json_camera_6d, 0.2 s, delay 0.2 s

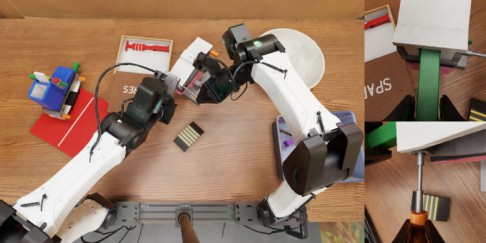R 56 -68 680, -58 35 74, 55 -50 67, 13. L -45 -74 688, 28 -41 87, 89 45 -7, 20. Camera 816, 1 -30 -95
{"right": {"position": [0.056, -0.068, 0.680], "rotation": [-0.601, -0.793, -0.099, 0.551, -0.501, 0.668], "gripper": 0.013}, "left": {"position": [-0.045, -0.074, 0.688], "rotation": [0.358, -0.793, -0.493, 0.892, 0.447, -0.072], "gripper": 0.020}}

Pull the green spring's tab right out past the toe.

{"right": {"position": [0.035, -0.084, 0.684], "rotation": [-0.598, -0.794, -0.111, 0.546, -0.505, 0.668], "gripper": 0.000}, "left": {"position": [-0.022, -0.057, 0.684], "rotation": [0.392, -0.776, -0.493, 0.837, 0.523, -0.158], "gripper": 0.000}}
